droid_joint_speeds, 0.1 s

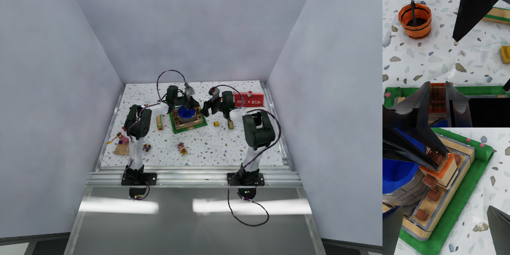R joints 15 103 58 17 -34 -4, 431 -93 107, 57 73 -38, 72 -67 -19, 85. L joints -25 125 85 16 46 18, 464 -36 110, 28 -92 -26, -96 -29 0, 13. Camera -208 -47 932, 51 5 -86, 1 -100 -5

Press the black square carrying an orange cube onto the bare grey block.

[0.00, 0.00, 0.00, 0.00, 0.00, 0.00, 0.00, 0.01, 0.08, -0.09, 0.01, -0.03, -0.04, 1.00]
